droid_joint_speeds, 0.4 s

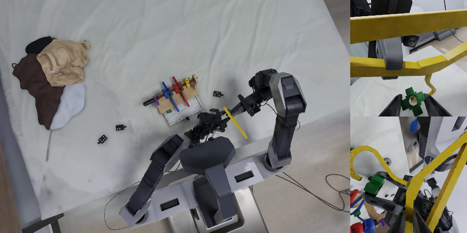R joints -8 110 -65 66 62 91, 246 -217 249, -19 90 -39, -76 12 64, 9. L joints -61 139 -77 -47 -9 50, 254 -218 190, 21 -91 -35, -89 -3 -46, 30. Camera 173 82 1302, 14 -5 -99, -34 -94 0

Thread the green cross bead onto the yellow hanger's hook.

[0.09, -0.11, 0.10, -0.16, 0.03, 0.19, 1.00, 0.00, 0.00, 0.00, 0.00, 0.00, 0.00, 1.00]
